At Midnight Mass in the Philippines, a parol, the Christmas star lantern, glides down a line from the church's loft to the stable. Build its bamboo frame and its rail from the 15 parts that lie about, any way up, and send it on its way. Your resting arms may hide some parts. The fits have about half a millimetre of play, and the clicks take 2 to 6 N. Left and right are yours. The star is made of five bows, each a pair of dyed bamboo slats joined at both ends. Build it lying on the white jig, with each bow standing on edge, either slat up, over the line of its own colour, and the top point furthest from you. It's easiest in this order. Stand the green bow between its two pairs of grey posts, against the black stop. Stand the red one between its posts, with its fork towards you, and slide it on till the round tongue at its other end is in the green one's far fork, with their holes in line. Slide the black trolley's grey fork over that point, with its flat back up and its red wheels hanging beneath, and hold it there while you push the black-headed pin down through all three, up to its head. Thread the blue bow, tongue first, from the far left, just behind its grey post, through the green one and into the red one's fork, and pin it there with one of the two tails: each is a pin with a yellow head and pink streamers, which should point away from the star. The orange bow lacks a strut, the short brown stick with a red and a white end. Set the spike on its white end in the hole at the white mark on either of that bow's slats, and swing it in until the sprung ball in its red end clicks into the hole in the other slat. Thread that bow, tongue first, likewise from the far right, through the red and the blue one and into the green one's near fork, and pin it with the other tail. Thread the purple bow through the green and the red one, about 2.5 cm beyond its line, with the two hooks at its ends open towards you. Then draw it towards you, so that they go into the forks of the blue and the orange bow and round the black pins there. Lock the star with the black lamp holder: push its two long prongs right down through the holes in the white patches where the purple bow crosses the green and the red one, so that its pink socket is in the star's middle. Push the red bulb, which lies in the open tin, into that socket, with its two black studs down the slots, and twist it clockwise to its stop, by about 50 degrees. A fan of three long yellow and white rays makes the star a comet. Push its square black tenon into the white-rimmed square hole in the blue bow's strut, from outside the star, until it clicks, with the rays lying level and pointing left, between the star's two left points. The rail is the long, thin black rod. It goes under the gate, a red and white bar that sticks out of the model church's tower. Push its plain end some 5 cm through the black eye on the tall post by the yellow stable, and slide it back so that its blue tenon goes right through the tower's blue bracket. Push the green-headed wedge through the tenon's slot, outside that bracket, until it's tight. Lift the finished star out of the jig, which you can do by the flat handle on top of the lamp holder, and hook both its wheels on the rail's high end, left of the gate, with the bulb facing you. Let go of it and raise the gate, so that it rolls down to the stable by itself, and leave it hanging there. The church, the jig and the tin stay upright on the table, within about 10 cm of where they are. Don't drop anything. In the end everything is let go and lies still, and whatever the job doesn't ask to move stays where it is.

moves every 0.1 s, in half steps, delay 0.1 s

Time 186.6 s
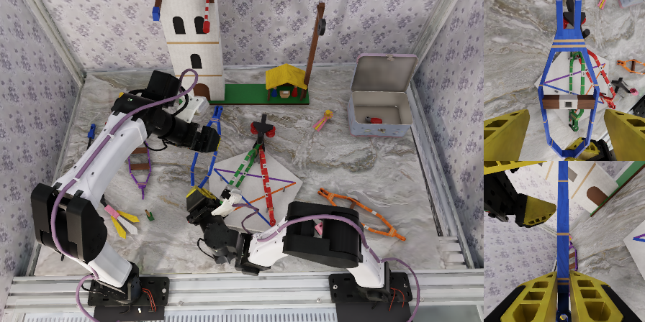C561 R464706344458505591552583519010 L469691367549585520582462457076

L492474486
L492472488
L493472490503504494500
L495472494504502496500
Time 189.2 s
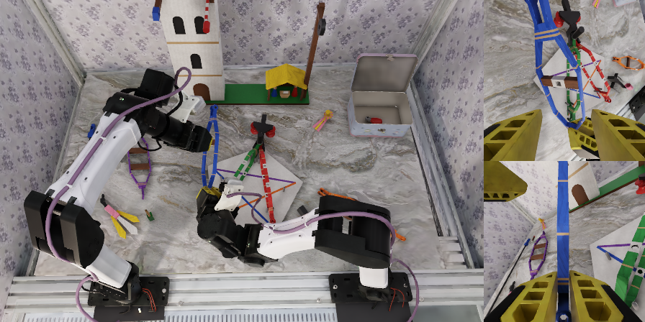C561 R470710346464529589585550518010 L468688365551584519581461456049

R494484517502486443491 L495496518497486503500
R499482517502486443491 L489494529494470505500
R504480516501486442491 L483492543493456507500
R506480516501484442491 L478490553493448510500
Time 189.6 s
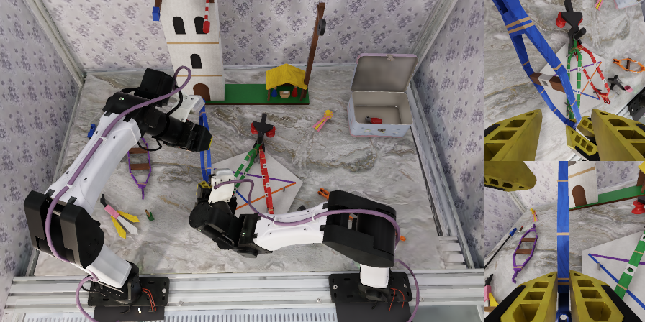C561 R471708349469537587594527522010 L467687366549584521584461463049

R509478513500484443491 L475494558493442510500
R512478513500484443491 L475496558493440510500
R516476512498484445491 L472494558494438508500
R519474512498484445491 L472490561497438508500
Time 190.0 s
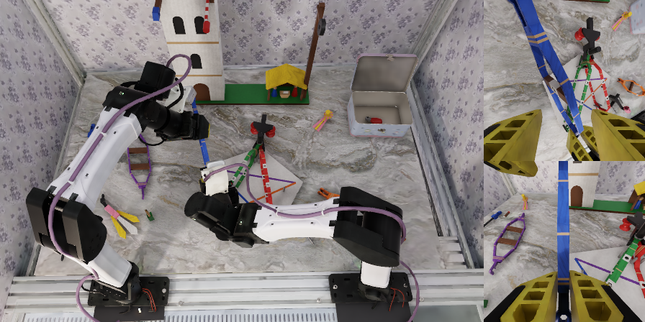C561 R474705351475545586596501528010 L464686373540587529592462486049

R525470510495482445491 L471488560498436507500
R527468508495482445491 L471488560500436506500
R528468507494482449491 L472488555501440504500
R525472504495484456491 L475490550501446504500
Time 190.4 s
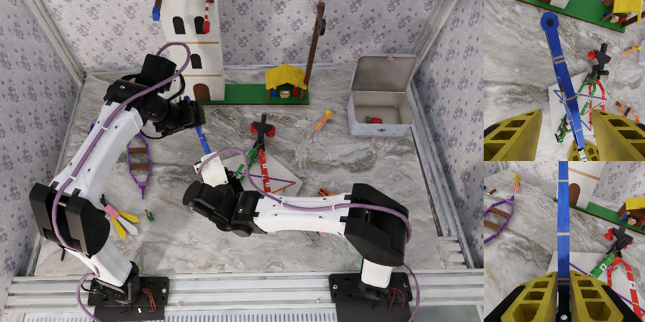C561 R478702353482552583591477534010 L461684379530588537592463512049

R523476501495486462491 L480490546503454503500
R514480501496490472491 L484492536504464504500
R506482500498492483491 L487492533504468504500
R499484501499494493491 L487492533504470504500
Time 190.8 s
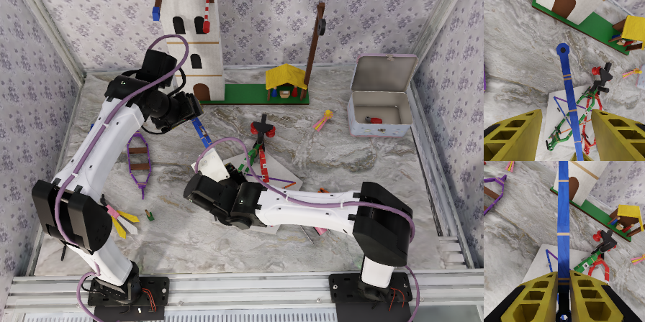C561 R482700353487557581584464539010 L458683382524588541589463527049

R496484501 L490490536506470503500
R494482503 L489490535506470503500
R493482504 L489492532506472503500
R493482504 L493494528504478504500
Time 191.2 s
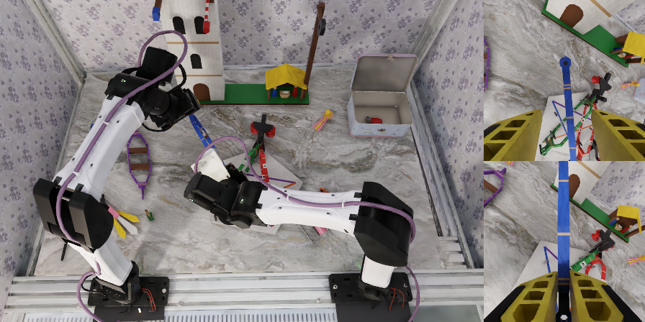C561 R482700353487558580583462541010 L457682384520588544585462537049

R491486502 L496496525504484504500
R496492501 L498496521505490506500
L499498517504492507500
L499498517505492506500
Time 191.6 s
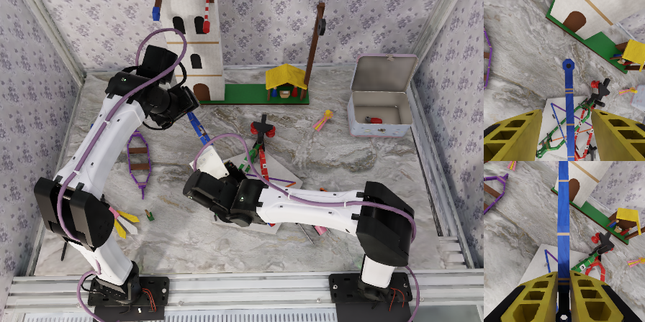C561 R481698354486557581583463541010 L456682385518587545584462540049

L501498518504494504500
L501498516504494504500
L498498513
L500498506
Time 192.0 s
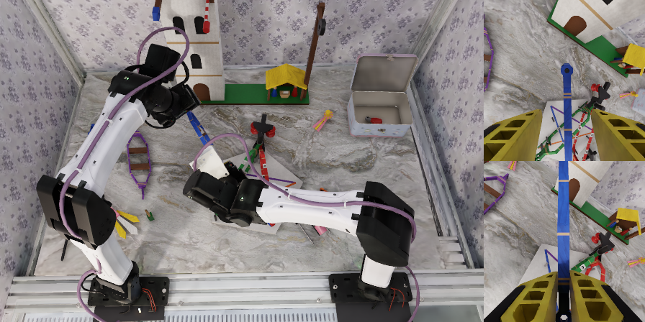C561 R481698354486557581583463541010 L457682387515587546583463541049

L500498503
hold
hold
hold
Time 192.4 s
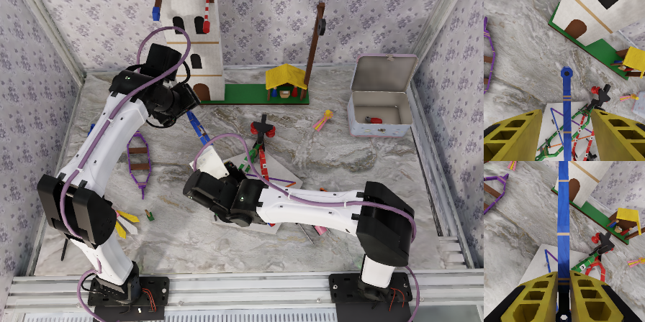C561 R481698354486557581583463541010 L456682387514587547583464542049

hold
L504512513
L505524523503500500500
L506526524
L505528520
L501534513
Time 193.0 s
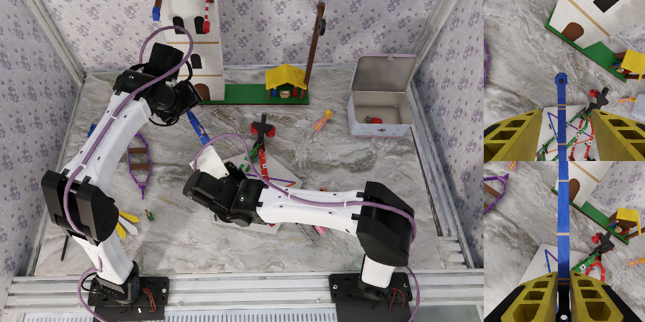C561 R481698354486557581583463541010 L458683391515585550583462541049

L501540507
L500540503
L497538500494500503500
L497536497494500503500
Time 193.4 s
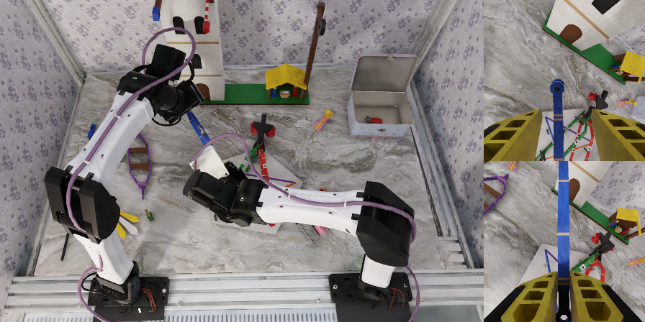C561 R481698354486557581583463541010 L458686393515585550583461541049

L497540497491500502500
L497542497491500502500
L496540496491500502500
L496532493493500501500
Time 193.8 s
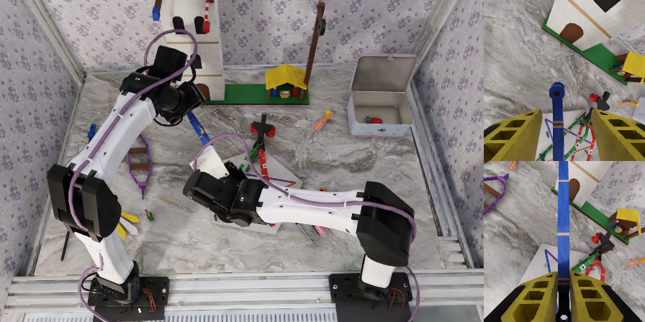C561 R481698354486557581583463541010 L459688394515586549583462541049

L495526491494500503500
L495524491494500503500
L495524491494500503500
L495524491493500501500
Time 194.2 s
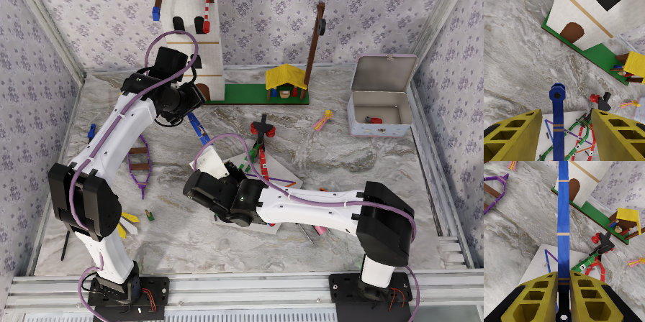C561 R481698354486557581583463541010 L459689394515586549583462541049

L495520491494500503500
L496510496
L497506497
hold
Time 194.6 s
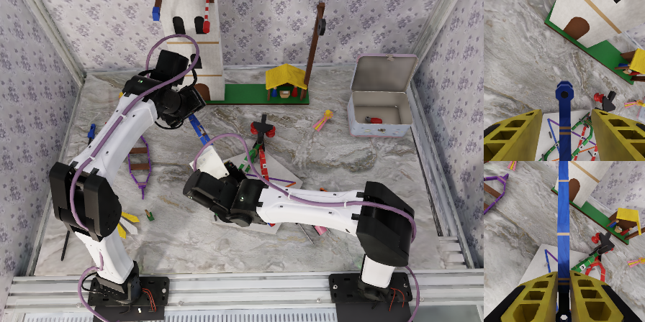C561 R481698354486557581583463541010 L458691393514587548583463542049

hold
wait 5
L499502499500500500460
L499502499500500500460
L499500499500500500469
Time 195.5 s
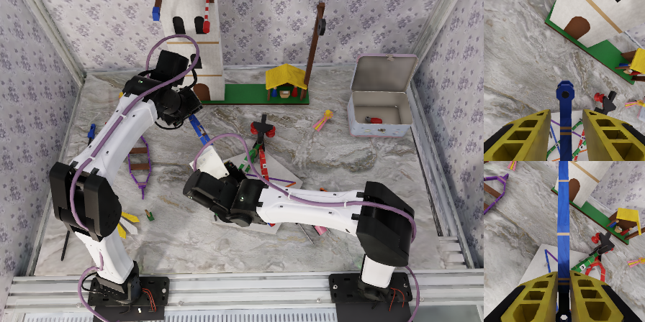C561 R481698354486558581583463541010 L458692392514587547583464542010

L499496501500500500490
L499496501500500500491
L499496501500500500491
L501496501
L501496501
L501496501
L500496503
L500496500
L500496500
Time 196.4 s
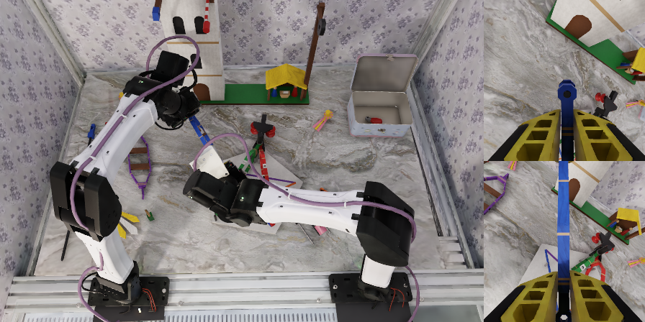C561 R481698354486558580583463541010 L458692393514587547583464542010

L500494500
L500494500
L500496500
hold
hold
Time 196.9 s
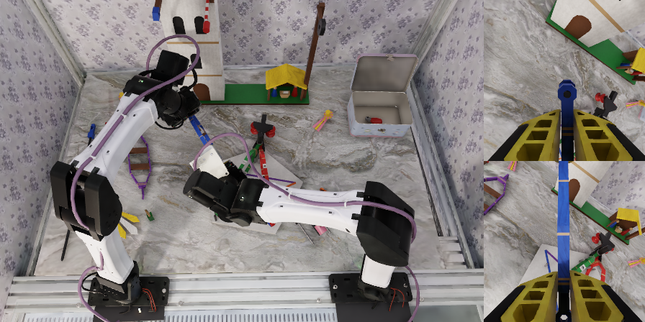C561 R481698354486558581583463541010 L458692393514587547583464542010

hold
R499502499501500499515
R499500499501500499515
R499500499501500499513
R500502500
hold
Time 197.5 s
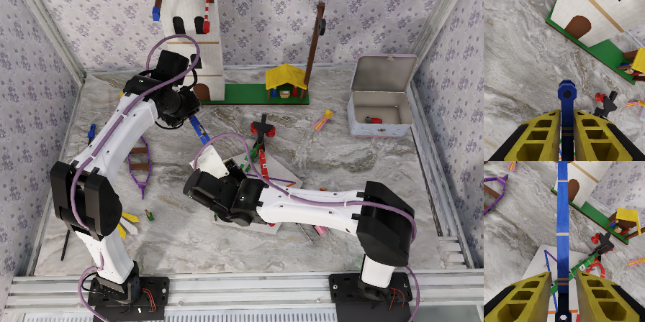C561 R482698354486557581583463541024 L458692393514587547583464542010

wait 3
R502490482
R507478464
R512466448
R517458438
R517468457
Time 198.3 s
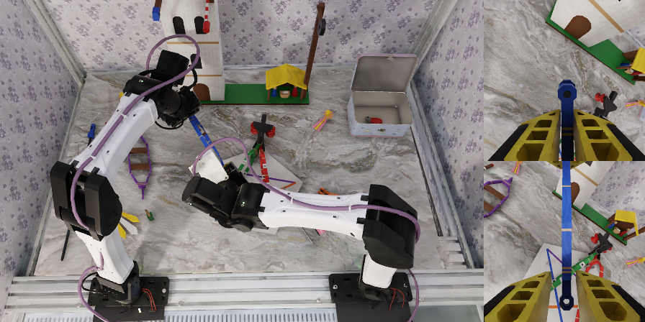C561 R481695348484556581583463542024 L458692393514587547583464542010

R518480478497506497500
R514490492497506497500
R511494498497506497500
R507492496
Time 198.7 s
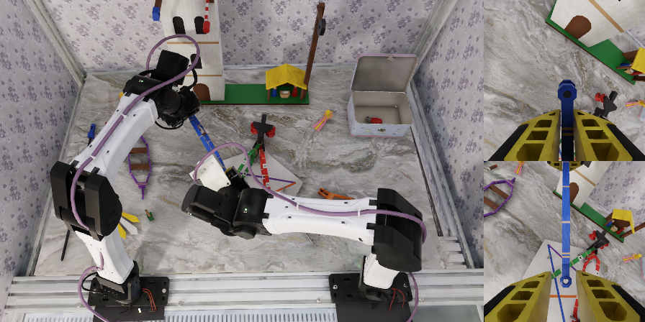C561 R483693346485556581583462541024 L458692393514587547583464542010

R506490497
R503494497
R503500497
R503502497
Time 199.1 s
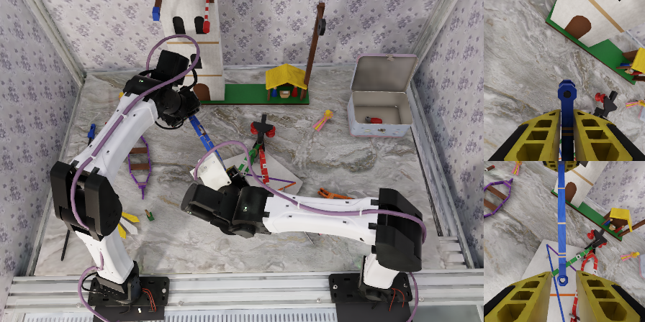C561 R483692346487557581584463540024 L458692393514587547583464542010

hold
hold
hold
hold
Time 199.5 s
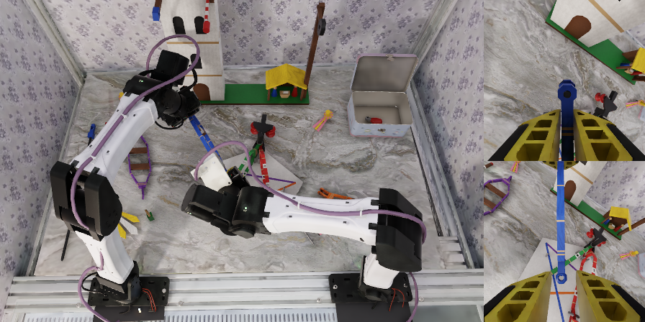C561 R484692345487557581584462540024 L458692393514587547583464542010

hold
R503462527497502500526
R508426553496504498526
R521408576493504495514
R543424594489506488500
